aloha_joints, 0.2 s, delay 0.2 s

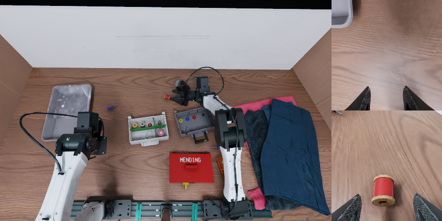R joints 9 148 107 -6 -56 -40, 554 -31 40, 26 87 -41, 96 -29 -3, 49. L joints 0 68 56 -63 -13 2, 232 295 172, 24 23 -94, 5 -97 -22, 30. Camera 41 18 876, 45 -1 -89, 0 -100 1
[0.007, 1.195, 0.983, -1.108, -0.218, 0.036, 0.33, 0.151, 2.587, 1.861, -0.107, -0.980, -0.705, 0.54]

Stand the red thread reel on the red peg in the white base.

[0.007, 1.195, 0.983, -1.108, -0.218, 0.036, 0.33, 0.157, 2.602, 1.852, -0.089, -0.979, -0.708, 0.55]
